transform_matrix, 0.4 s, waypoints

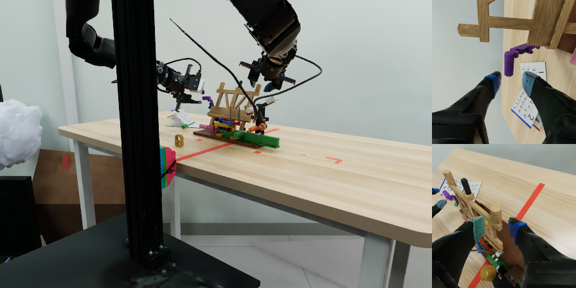R 431 -44 167, 55 64 -54, 57 -76 -32, 30. L 401 176 123, 89 -13 -44, -44 -4 -89, 30. Camera -400 -547 230, 75 61 -25, 63 -77 0
right matrix: 0.608 0.572 0.551 0.431 0.131 -0.757 0.641 -0.044 0.783 -0.318 -0.535 0.167; gripper: 0.030
left matrix: -0.100 -0.445 0.890 0.401 -0.990 -0.043 -0.133 0.176 0.097 -0.895 -0.436 0.123; gripper: 0.030

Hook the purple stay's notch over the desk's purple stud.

right matrix: 0.598 0.578 0.554 0.439 0.137 -0.756 0.640 -0.036 0.789 -0.307 -0.531 0.160
left matrix: -0.115 -0.440 0.891 0.414 -0.990 -0.026 -0.140 0.173 0.085 -0.898 -0.432 0.120; gripper: 0.029
